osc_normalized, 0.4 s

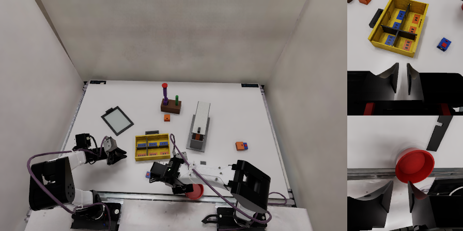R 96 -68 68, 24 -18 -95, 12 -97 21, 27. L 255 225 64, 39 -85 -34, -91 -42 1, 18. Camera -127 -36 968, 56 3 -83, 4 -100 -1

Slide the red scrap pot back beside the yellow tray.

[0.000, -0.002, -0.003, -0.003, -0.003, -0.003, 0.34, 0.000, 0.000, 0.000, 0.000, 0.000, 0.000, 0.58]
